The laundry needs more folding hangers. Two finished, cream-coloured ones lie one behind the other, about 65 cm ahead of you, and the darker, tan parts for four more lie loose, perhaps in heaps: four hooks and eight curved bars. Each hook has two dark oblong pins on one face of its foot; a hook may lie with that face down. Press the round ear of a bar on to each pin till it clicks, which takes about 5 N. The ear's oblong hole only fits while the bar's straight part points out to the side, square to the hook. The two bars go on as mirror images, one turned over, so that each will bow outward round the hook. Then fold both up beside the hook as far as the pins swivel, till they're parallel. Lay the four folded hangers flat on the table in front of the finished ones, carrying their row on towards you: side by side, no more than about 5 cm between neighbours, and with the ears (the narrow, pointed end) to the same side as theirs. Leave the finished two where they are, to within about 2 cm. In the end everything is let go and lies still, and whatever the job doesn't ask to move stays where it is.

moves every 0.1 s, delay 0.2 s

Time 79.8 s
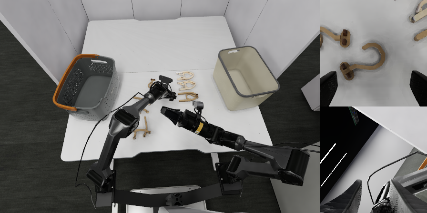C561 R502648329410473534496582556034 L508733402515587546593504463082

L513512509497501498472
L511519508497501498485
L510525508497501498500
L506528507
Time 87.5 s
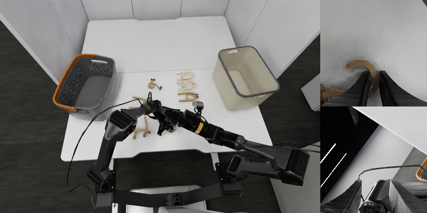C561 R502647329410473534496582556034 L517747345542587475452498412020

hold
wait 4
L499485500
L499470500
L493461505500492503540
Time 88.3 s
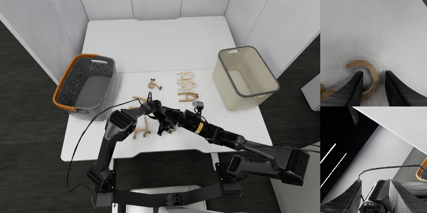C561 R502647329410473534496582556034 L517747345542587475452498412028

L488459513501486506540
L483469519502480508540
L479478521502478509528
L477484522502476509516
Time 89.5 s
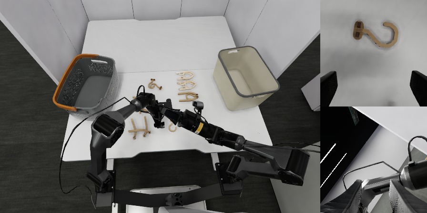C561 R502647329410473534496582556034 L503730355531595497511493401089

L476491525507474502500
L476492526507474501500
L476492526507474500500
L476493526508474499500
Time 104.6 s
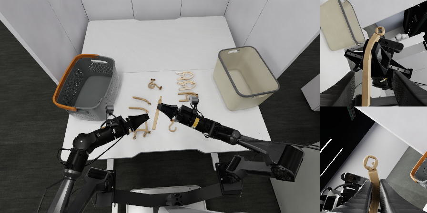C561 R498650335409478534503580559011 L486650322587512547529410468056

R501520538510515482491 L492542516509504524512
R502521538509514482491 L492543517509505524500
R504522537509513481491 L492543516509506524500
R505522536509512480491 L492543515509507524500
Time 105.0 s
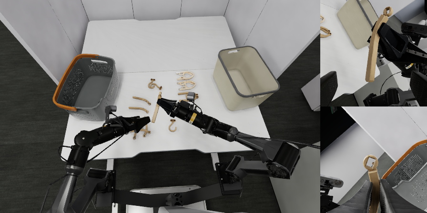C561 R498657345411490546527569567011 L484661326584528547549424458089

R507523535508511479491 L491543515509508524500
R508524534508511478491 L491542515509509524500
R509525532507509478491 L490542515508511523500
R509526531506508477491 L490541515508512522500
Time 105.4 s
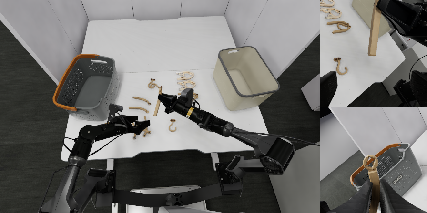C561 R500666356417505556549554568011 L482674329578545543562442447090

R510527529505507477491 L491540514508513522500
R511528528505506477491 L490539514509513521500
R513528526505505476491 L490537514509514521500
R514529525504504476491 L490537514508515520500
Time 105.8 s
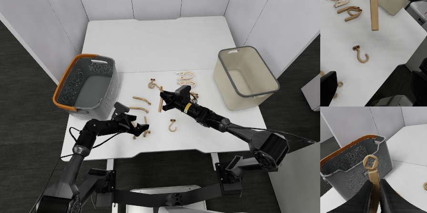C561 R502677367426523564568531567010 L479688333571561535565464433090

R514529523503502476491 L490536513508517519500
R514530521502501476491 L490536513507518519500
R515530518501499476491 L491535513507518518500
R515530517500498475491 L491535513507519518500
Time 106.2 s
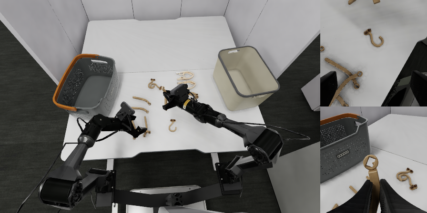C561 R506686373435537566574511566010 L476699336564572528559479422090

R516530515499497476491 L490535512506520517500
R516530513499495476491 L490535512506520516500
R516531510498493476491 L490535511505521515500
R517531509498492476491 L490534511505522515500
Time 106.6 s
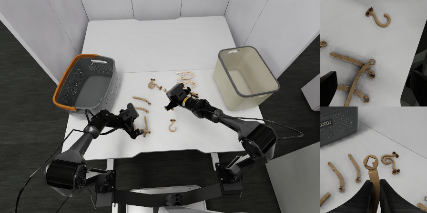C561 R511697378445553564573492568010 L473710339555582519543492410090

R516530507496491477491 L490534510505522514500
R516529505495490478491 L490534510504523514500
R516528502494489479491 L490533510503523513500
R515528500493488480491 L490533510503524512500
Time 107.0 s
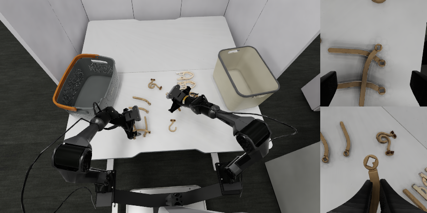C561 R516709380456568558560475576010 L471721341545589510521500402090

R515528498492487482491 L493523507503516508500
R514528497492486483491 L496512504502509505500
R514526495491484484491 L498505503501504502500
R513525494491483485491 L499503502
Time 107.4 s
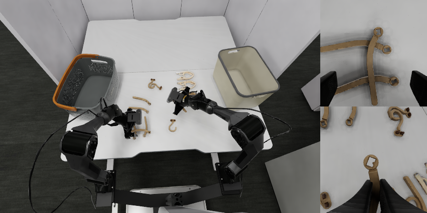C561 R521719379465581547542469585010 L468730343537593503499503400090

R512524492490482487491 L499503502
R511523490489482488491 L499503501
R510522489489481490491 L499502501
R510520488488481491491
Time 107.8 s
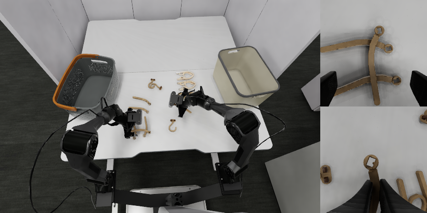C561 R525728377471590532519473594010 L468730343536593503498504400090

R509519487488480493491
R508517486488481494491
R505510489491486497491
R504508490492487498491
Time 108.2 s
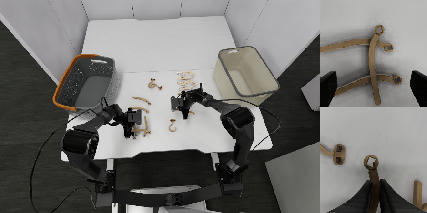C561 R529735373476596515495484599010 L468731343536593502497504400090

R503507491492488499491
R504507491492488499491
R503505492494492500491
R502503492494492500491
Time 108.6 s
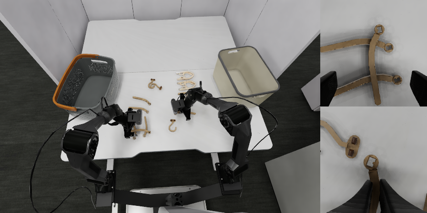C561 R530739371477597504479491597010 L468731343536593502497504400090

R502503493494492501491
R502504492493491501491
R502504492493491501491
R502503492494493501491
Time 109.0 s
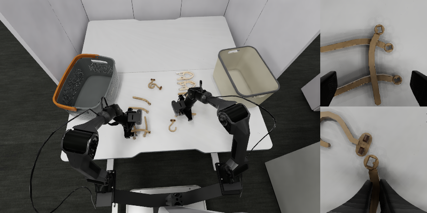C561 R531741369477597496470497595010 L468731343536593502497504400090

R501501494496496500491
R501499497497498500491
R500498498
R500497498
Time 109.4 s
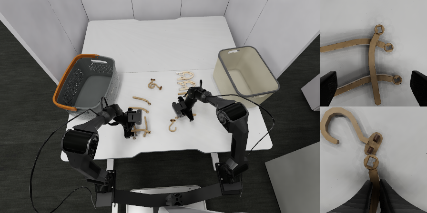C561 R531742367477597490463500593010 L468731343536593502497504400090

R501498498
R501498498
R500498499
hold
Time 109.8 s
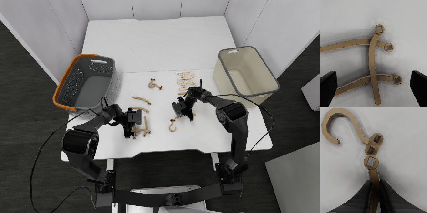C561 R531742367477597489462501593010 L468731343536593502497504400090

hold
hold
hold
R498502498501502500491
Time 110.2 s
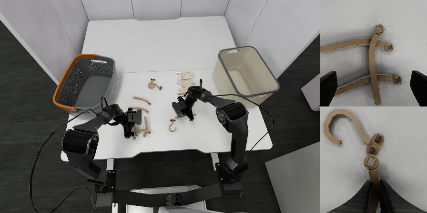C561 R531742367477597488462502592010 L468731343536593502497504400090

R496503497501504499491
R494505496501505498491
R493505496501506498491
R493506495502505498491
R495506496502504498491
R498504498502502498491
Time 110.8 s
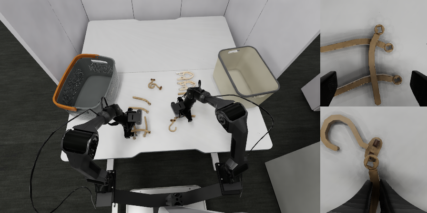C561 R530743366477597489468503595010 L468731343536593502497504400090

hold
hold
hold
hold
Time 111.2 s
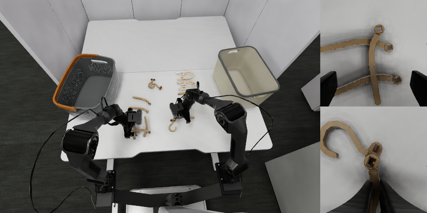C561 R528744365478597490471503596010 L468731343536593502497504400090

hold
hold
hold
hold
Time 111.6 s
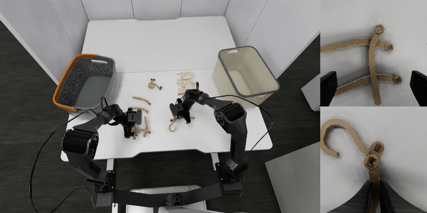C561 R529744365479597491470503595010 L468731343536593502497504400090

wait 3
R500500501
R500501500
R501503499499500499491
R501505499
R501506499
R500507500
R500508500
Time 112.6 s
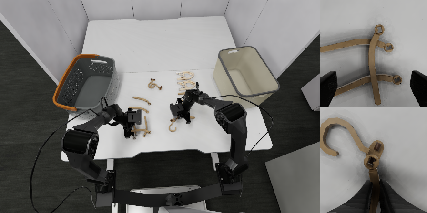C561 R529744365479597491470502595010 L468731343536593502497504400090

R500510500499500500491
R499512500
R501514497498500499491
R503516494496500497491
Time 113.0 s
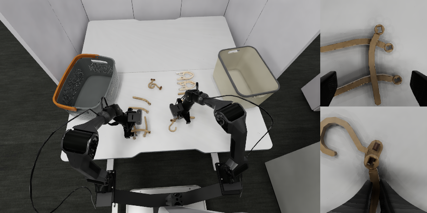C561 R529745365479597492471502596010 L468731343536593502497504400090

R503518491494499497491
R504519490493499497491
R504518491494499497491
R505519489493500497491
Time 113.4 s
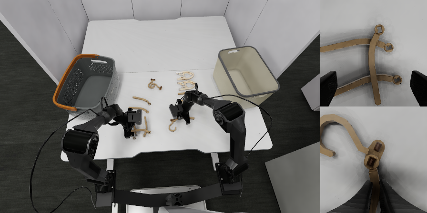C561 R529747365480598491471503596010 L468731343536593502497504400090

R506521488492500497491
R506523486491500496491
R507524486490500496491
R507524486494499496491
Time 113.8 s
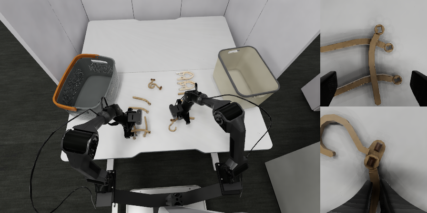C561 R529747365480598491471503596010 L468731343536593502497504400090

R507523485497499496491
R507523485500499496491
R507522486502499496491
R507522486500499496491
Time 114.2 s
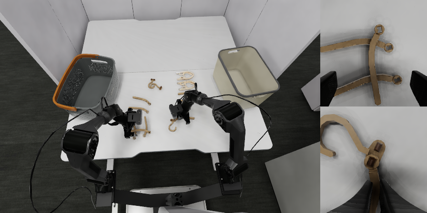C561 R529747365480598491471503596010 L468731343536593502497504400090

R507522486497499495491
R507522486495498495491
R507522486495498495491
R507523486495498496491
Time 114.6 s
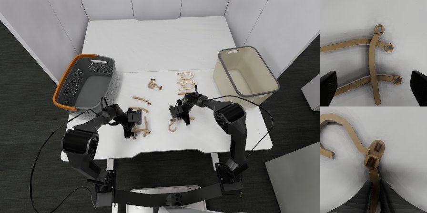C561 R529747365480598497472497596010 L468731343536593502497504400090

R507523486494498496491
R507522486495498496491
R507522486495498496491
R504517491493498499491 L505504501501499501460
R501511495491499502491 L509507502502499502460
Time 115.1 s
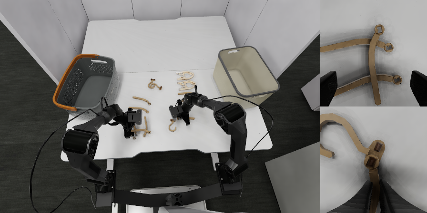C561 R529747365480598497472497596010 L468731343536593502497504400090

R501506497493499502491 L513512502502500503460
R498499501496499502491 L515514502502500504472
R498501501498500502515 L513521501501500503485
R499502501498500501515 L510525501501500502495
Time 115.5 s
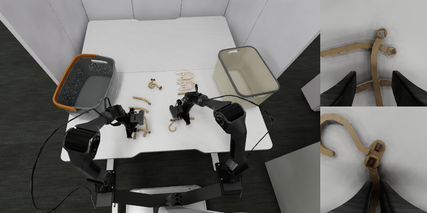C561 R529747365479598494470499595010 L470733344534594504496506400038

R499502501498500501512 L507524501
R499502501 L506522499
R500488500 L505516497
R500473500 L504511496
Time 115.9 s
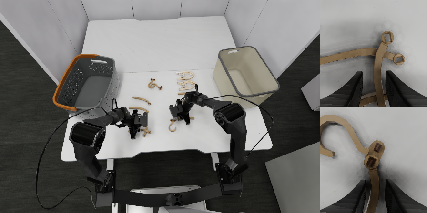C561 R528747365479598494470499595024 L473740346531595505496507400028

R505466501497508499476 L503506496
R509463504498516498476 L502503496
R514473505498522496490 L502502495
R516482505498524495500 L502502495
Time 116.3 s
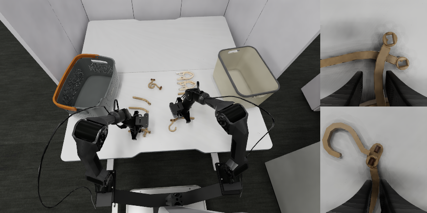C561 R528740365478597492473502596005 L474743346531595506496507400028

R516489505498525496500 L502502495
R517491505499525496500 L501501496
R517493505499525496500 L501501498500499500472
R518495504499525496500 L500500499500500500472
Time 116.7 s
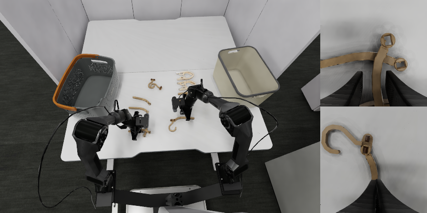C561 R532734367481598496499504600000 L474744345532595505496507400028

R517497504499525496500 L500500500500500500486
R517499504500526497500 L500500500500500500491
R517500504500526497500 L500485500500500500491
R518501505500526497500 L500470500500500500491
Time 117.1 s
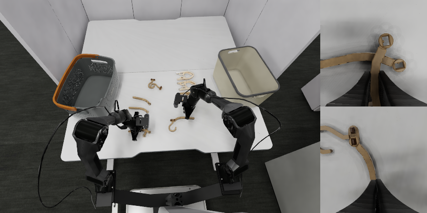C561 R537732368485599499527505596000 L474744345532595505496507400010

R516502506501524498500 L507460507500501499491
R515503506502522498500 L515457513499503499491
R512502505502517499500 L516465514499504499491
R511503505502516499500 L522478517498505499491
